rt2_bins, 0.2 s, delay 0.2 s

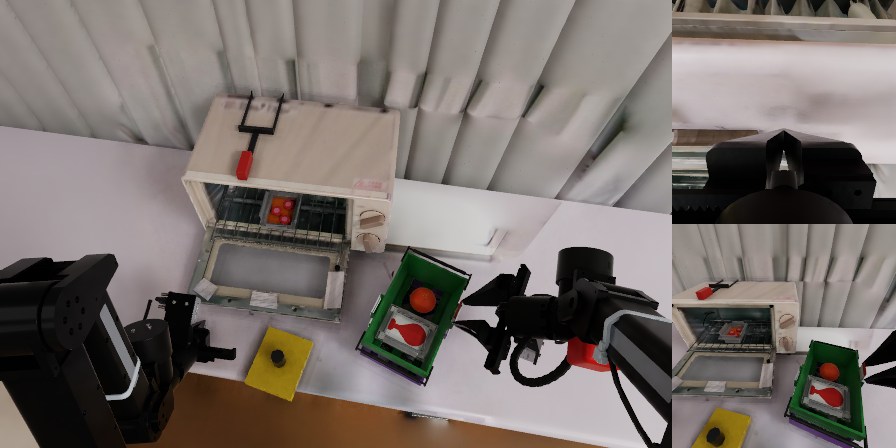R 329 -164 127, 24 65 -72, 94 -35 -1, 40. L 284 273 22, 74 -1 -67, 0 100 -1, 0. Camera 47 -2 793, 53 8 -84, 14 -99 0

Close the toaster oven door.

0 128 116 144 128 128 128 133 142 128 126 128 128 128 255
